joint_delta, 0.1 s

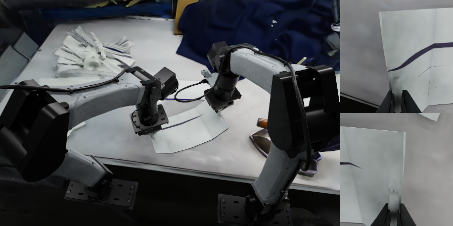R joints 22 106 77 -61 0 -7, 311 -106 69, 0 -1 -100, 49 -87 1, 8. L joints -33 81 52 -59 0 -61, 191 106 74, 1 -1 -100, 47 -88 1, 8. Camera -119 4 704, 52 7 -85, 14 -99 0

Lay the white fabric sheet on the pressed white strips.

R527498610374485555492 L561485594370497579492
